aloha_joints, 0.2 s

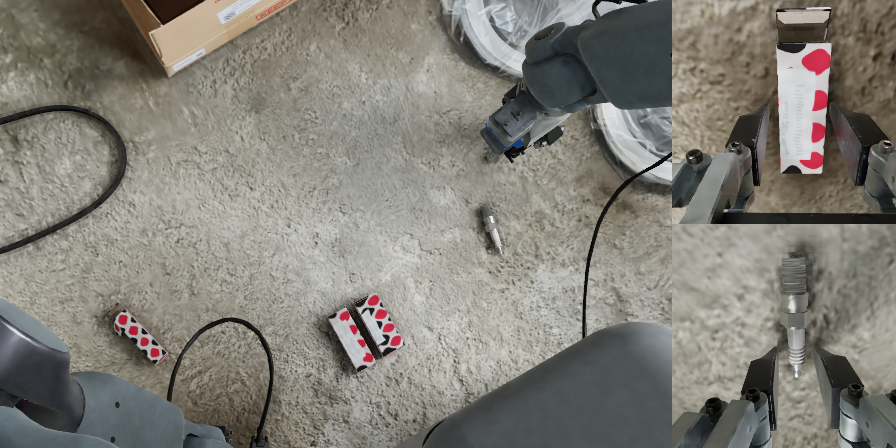R joints -4 45 -93 72 15 -15 -28, 350 -335 13, 0 0 -100, 98 18 0, 24. L joints -8 -69 140 -99 -39 25 -15, 153 255 16, 0 0 -100, -85 53 0, 40. Camera 140 84 1476, 15 -8 -99, -48 -88 0
[-0.133, -1.203, 2.442, -1.723, -0.680, 0.431, -0.257, 0.39, -0.070, 0.792, -1.622, 1.249, 0.265, -0.258, -0.487, 0.23]

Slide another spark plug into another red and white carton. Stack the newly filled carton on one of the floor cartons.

[-0.133, -1.203, 2.442, -1.723, -0.680, 0.431, -0.257, 0.34, -0.071, 0.791, -1.620, 1.249, 0.270, -0.261, -0.487, 0.00]
